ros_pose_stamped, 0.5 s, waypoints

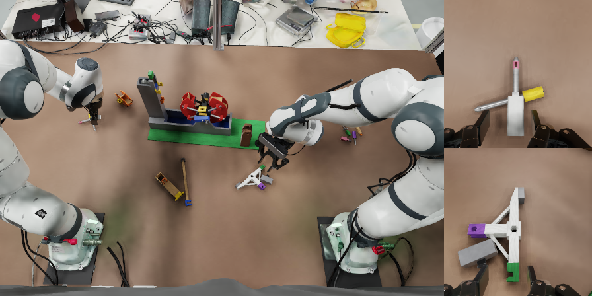R 260 -205 36, -35 36 -87, 73 68 -2, 50. L 484 562 36, -3 30 -95, 98 20 4, 56. Camera -186 -5 1092, 45 -1 -90, 1 -100 2
right_pose: {position: {x: 0.2600, y: -0.2052, z: 0.0363}, orientation: {x: -0.388, y: -0.884, z: -0.095, w: 0.241}}
right_gripper: {position: 0.0496}
left_pose: {position: {x: 0.4835, y: 0.5624, z: 0.0363}, orientation: {x: -0.624, y: -0.766, z: -0.110, w: 0.106}}
left_gripper: {position: 0.0561}

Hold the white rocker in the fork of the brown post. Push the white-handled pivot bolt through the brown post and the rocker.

right_pose: {position: {x: 0.2601, y: -0.1991, z: 0.0227}, orientation: {x: -0.386, y: -0.886, z: -0.103, w: 0.236}}
right_gripper: {position: 0.0494}
left_pose: {position: {x: 0.4902, y: 0.5666, z: 0.0291}, orientation: {x: -0.629, y: -0.761, z: -0.114, w: 0.112}}
left_gripper: {position: 0.0556}
